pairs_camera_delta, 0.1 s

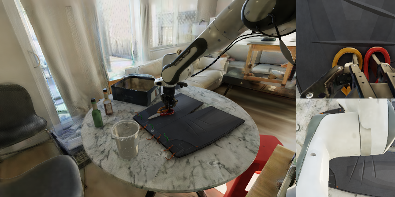R 131 68 925, 4 89 45, 60 34 -72, 27. Camera 515, -3 -89 -45

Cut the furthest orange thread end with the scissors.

position x=-1 y=+0 z=+0 rotation rx=-0.1 ry=+0.1 rz=+0.0 grip=-27
